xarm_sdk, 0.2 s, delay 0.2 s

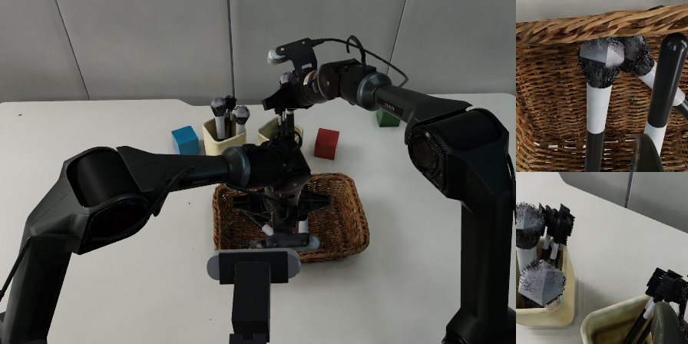R 527 -82 197, 64 32 -70, 44 -90 0, 18. L 277 -54 123, 30 -1 -96, 2 100 -1, 40. Camera -240 -1 834, 66 -2 -75, -3 -100 0
right.set_servo_cartesian([527.3, -82.4, 197.1, -179.6, -45.9, 26.1])
right.set_gripper_position(150)
left.set_servo_cartesian([276.7, -54.0, 122.5, -179.4, 17.2, 179.3])
left.set_gripper_position(333)

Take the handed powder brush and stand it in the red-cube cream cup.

right.set_servo_cartesian([531.9, -87.4, 160.0, -178.8, -46.5, 24.5])
right.set_gripper_position(0)
left.set_servo_cartesian([274.9, -53.8, 118.4, -180.0, 16.7, 178.7])
left.set_gripper_position(332)
